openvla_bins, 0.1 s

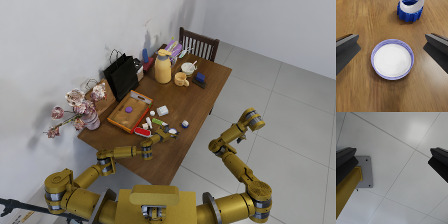R 426 209 1303, 0 55 83, 100 2 -1, 91. L 42 135 1459, 47 -15 87, 78 52 -33, 85. Camera 1334, 1 -55 -83

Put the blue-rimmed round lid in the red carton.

128 128 128 128 128 128 255 128 130 130 128 128 128 243
